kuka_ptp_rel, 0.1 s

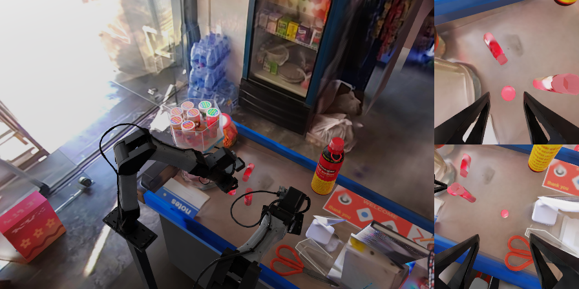R joints 3 68 48 -38 -10 -16, 296 -203 143, 50 20 -84, 38 -93 0, 85. L joints -31 99 55 -12 -8 -12, 368 55 67, 55 -18 -81, -29 -96 1, 55. Camera -332 -415 1198, 54 41 -74, 61 -79 0

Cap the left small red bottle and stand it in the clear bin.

R: PTP_REL {A1 -0.01, A2 0.00, A3 0.00, A4 -0.05, A5 -0.03, A6 -0.05}
R: GRIP(85.6)
L: PTP_REL {A1 0.04, A2 0.13, A3 -0.09, A4 0.22, A5 0.02, A6 0.02}
L: GRIP(55.0)
